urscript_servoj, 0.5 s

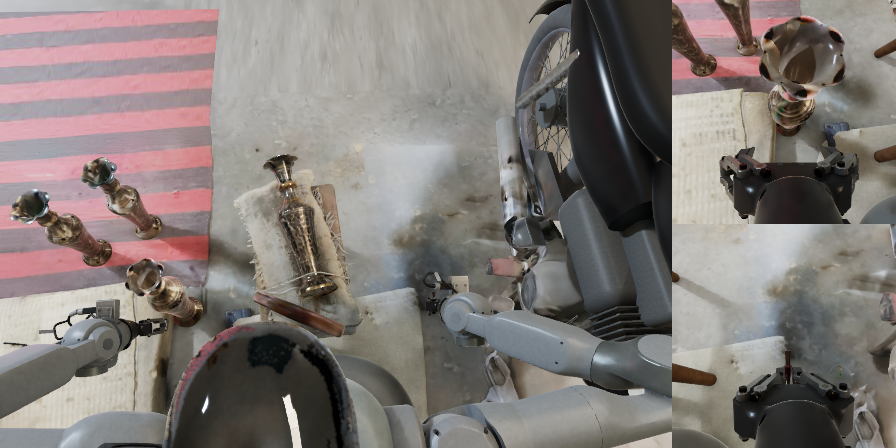R joints -144 -11 69 122 113 -14 40, 334 -335 265, 34 -1 -94, 0 -100 1, 8. L joints 68 11 13 -121 -108 13 -25, 296 413 285, 32 1 -95, 4 -100 0, 96. Camera 43 -43 1472, 40 -3 -92, -3 -100 1
servoj([-2.5142, -0.1994, 1.1960, 2.1224, 1.9675, -0.2429, 0.6992]) # right
rq_move(233) # right
servoj([1.1950, 0.1994, 0.2196, -2.1096, -1.8882, 0.2251, -0.4388]) # left
rq_move(2) # left

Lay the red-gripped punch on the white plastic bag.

servoj([-2.5444, 0.0548, 1.1276, 2.1301, 1.7263, -0.2921, 0.5715]) # right
rq_move(255) # right
servoj([1.1870, -0.1439, 0.1605, -2.0917, -1.8281, 0.3675, -0.7218]) # left
rq_move(0) # left
